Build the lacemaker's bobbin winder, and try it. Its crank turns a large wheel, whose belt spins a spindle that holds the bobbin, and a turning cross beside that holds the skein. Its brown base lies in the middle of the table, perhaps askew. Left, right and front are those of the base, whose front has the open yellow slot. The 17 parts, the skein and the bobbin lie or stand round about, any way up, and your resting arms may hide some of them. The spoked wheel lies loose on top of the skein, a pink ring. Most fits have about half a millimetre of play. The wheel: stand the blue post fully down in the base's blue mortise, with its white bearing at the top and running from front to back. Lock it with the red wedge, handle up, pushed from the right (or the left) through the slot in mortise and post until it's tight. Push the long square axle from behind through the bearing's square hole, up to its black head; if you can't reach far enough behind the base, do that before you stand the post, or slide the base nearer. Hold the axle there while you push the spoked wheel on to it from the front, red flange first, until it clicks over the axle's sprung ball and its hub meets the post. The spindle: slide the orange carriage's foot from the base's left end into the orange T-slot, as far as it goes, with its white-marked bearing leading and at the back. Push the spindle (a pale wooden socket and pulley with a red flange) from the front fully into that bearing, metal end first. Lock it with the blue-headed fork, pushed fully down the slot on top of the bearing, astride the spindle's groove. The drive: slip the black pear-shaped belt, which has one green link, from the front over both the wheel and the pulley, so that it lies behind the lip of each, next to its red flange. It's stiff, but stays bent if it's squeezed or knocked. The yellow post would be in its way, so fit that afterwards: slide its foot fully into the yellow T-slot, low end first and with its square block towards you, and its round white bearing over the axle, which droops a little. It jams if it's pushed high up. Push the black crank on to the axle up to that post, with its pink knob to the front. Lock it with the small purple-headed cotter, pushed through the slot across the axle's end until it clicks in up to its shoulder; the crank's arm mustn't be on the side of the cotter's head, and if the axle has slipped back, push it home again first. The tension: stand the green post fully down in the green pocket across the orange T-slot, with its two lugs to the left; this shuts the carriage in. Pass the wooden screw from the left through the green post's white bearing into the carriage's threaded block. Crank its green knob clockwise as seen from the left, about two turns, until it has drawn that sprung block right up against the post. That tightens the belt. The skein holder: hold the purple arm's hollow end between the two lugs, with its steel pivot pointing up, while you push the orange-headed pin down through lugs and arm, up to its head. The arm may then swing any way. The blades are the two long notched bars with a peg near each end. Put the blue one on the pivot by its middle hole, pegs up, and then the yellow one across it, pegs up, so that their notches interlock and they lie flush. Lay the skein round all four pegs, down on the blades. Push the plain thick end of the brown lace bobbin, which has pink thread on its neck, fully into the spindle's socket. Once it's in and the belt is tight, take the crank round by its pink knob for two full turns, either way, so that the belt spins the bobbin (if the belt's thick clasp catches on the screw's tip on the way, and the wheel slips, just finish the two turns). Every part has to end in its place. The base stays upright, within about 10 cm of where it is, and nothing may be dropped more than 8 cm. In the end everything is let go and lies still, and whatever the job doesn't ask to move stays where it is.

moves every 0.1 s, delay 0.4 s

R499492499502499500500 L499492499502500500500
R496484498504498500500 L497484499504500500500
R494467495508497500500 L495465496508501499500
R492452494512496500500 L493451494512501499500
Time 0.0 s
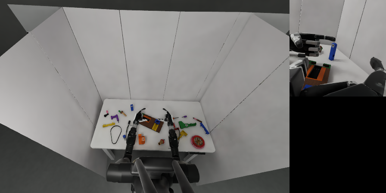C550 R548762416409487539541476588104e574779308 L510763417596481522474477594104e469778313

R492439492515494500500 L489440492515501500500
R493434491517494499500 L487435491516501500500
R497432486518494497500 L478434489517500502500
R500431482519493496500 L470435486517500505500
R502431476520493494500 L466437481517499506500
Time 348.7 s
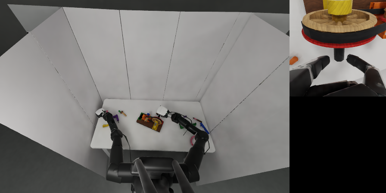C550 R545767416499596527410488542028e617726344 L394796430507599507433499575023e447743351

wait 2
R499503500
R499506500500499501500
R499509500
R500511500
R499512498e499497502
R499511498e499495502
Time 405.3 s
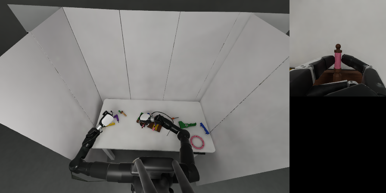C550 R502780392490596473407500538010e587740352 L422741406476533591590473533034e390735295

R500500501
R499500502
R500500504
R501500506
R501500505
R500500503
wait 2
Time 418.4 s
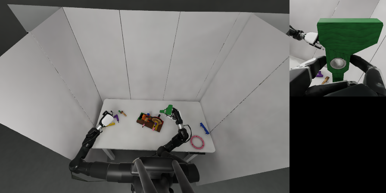C550 R551711391403481516523454586037e546767325 L422741406476533591590473533034e390735295

R509500504503506494490e524511495
R510503505504506491490e535516490
R508507504505506489490e544519485
R506511502504506489490e549520480
R502517500502505490490e552518475
R499522498501503490490e552515473
R496526497499501491490e549512472
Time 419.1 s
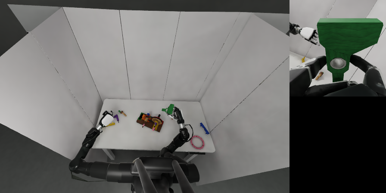C550 R554708392403486522526446580037e554771323 L422741406476533591590473533034e390735295

R496527496498500493490e542508474
R496525496497500495490e533505478
R498518497497500497490e521503484
R499511498e510501492
R500505499
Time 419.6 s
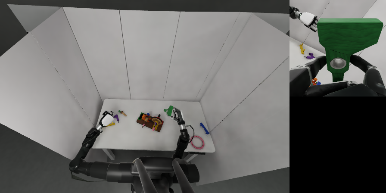C550 R555713392404497528524439576037e575777313 L422741406476533591590473533035e390735295

R499502499
hold
hold
R499499499501500501490e500500499
R497494497502499503490e500500499
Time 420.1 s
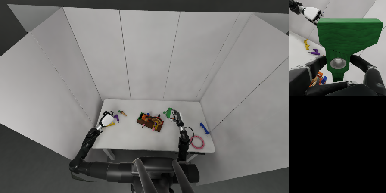C550 R554719391404501528522441578037e583778307 L422741406476533591590473533035e390735295

R493489495502497507490e500500500
R490484493503496511490e499500500
R488481492503495515490e498501499
R488480491501494518490e497501499
R488481491499493520490e497501499
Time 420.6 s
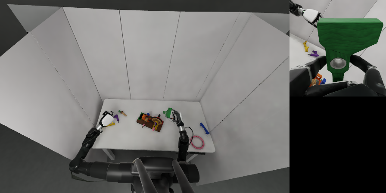C550 R553717390404497527523441577037e583778307 L422741406476533591590473533035e390735295

R490483492497493522490e497501498
R491488495494493524490e497501498
R491495498491492525490e496501497
R489503501487492524490e495502497
R488510505483492523490e495501498
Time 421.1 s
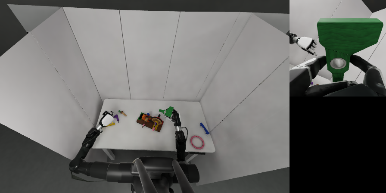C550 R549708387407467518534448578037e583779306 L422741406476533591590473533035e390735295

R485517506480492521490e496501498
R482524506479492518490e496501498
R478529505478491515490e496501497
R477532504478492513490e496501498
R476532501479493510490e496501498
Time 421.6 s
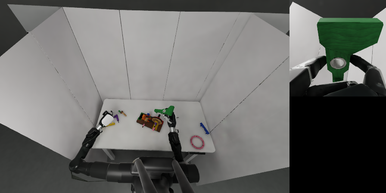C550 R546708388429432519540483590037e582779306 L422741406476533591590473533035e390735295

R476531498481493507490e497501498
R479526496485494505490e497501498
R484519496489495503490e498501499
R490512497493497502490e498500499
R495504498e499500500
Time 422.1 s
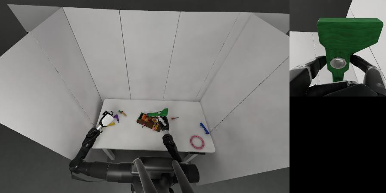C550 R537724391444427539527528592037e580780305 L422741406476533591590473533035e390735295

R498500499
hold
hold
hold
L502496497499500496508
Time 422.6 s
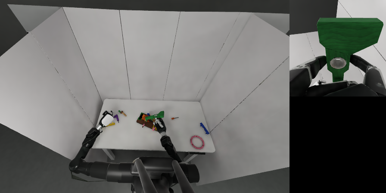C550 R531731391445431546521542588037e580780305 L422741406476533591590473533035e390735295

L503492495498500492508
L506484489495501483505
L508478484493501475500
L511479482492501470500
L514485482491502468500
L517492484490502468500
L519495485489502467500
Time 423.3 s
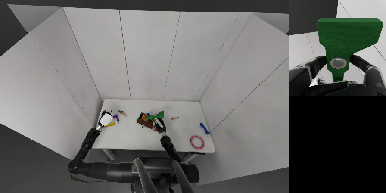C550 R531731390445430546520542588037e580780305 L424736403484543589583457535037e390734293

L522498487489503466500
L523499488489503467500
L525501489489503467500
L527501489489504466500
L529503490488505466500
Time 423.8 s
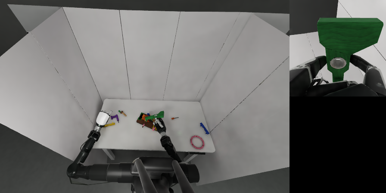C550 R531731390445430546520542588037e580780305 L430729396518560578549426546037e390736288

L530504491488505466500
L532504492488505466500e526538504
L534503492488506466500e530539506
L535503493488506465500
L536504494488506466500
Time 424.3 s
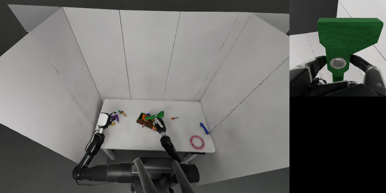C550 R531731390445430546520542588037e580780305 L442729391557554562505423563038e395746286

L538504494489507466500
L539503495489507466500
L539506496488508468500e509507510
L540508497488509469500
L539507498488508467500
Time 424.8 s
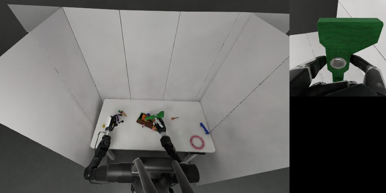C550 R531731390445430546520542588037e580780305 L457732387587524544473450582038e408762288

L540508499488508465500e535525506
L539508500488508465500e533521506
L538509502488509466500
L538509503489510466500
L538509504489509466500
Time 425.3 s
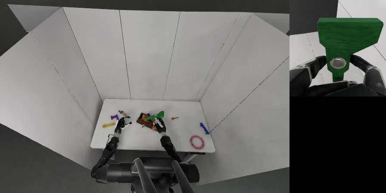C550 R531731390445430546520542588037e580780305 L475736384593480530467491594038e418770291

L539513506488510465500e537514504
L539517508488510465500e535511505
L537519512489509470500
L535515514491508472500
L529503514494506481500
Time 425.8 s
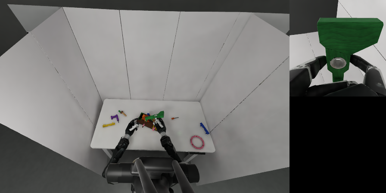C550 R531731390445430546520542588037e580780305 L493740384572436526489527596038e436779292

L524493513496504489500
L515486509499502495500
L510485506
L505490503
L503494501e497499506
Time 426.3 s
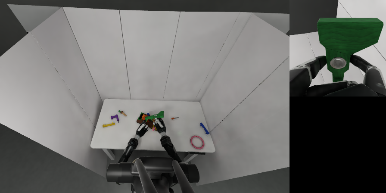C550 R531731390445430546520542588037e580780305 L509747388544416532517543589038e452783293

L501497500e496499504
L501498500
hold
hold
hold
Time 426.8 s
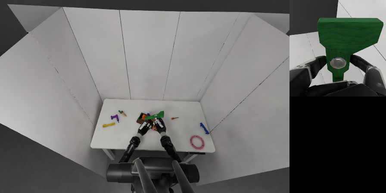C550 R531731390445430546520542588037e580780305 L512743390541415532519543588038e455783297

L501496501
L501494502500499501500
L503489503
L505486504
L505488503
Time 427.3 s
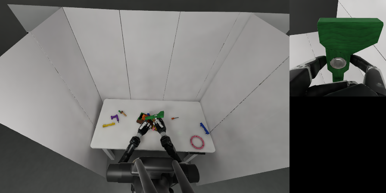C550 R531731390445430546520542588037e580780305 L512743391541415532519543588038e455783298

L505490502
L503495501
L502497500
hold
hold
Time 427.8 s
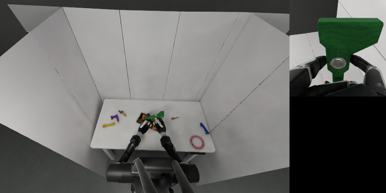C550 R531731390445430546520542588037e580780305 L513739392542415533518543589038e455782301

L502498500501500500492
L503498500501500500492
L503498500500500500486
L503498501500500500489
L502499500500500500476
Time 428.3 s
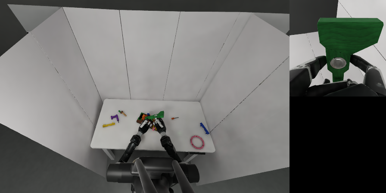C550 R531731390445430546520542588037e580780305 L513738392541415533518543589038e456782301

L501499500500500500479
L501500500500500500483
L501500500500500500483
L501500500500500500483
hold
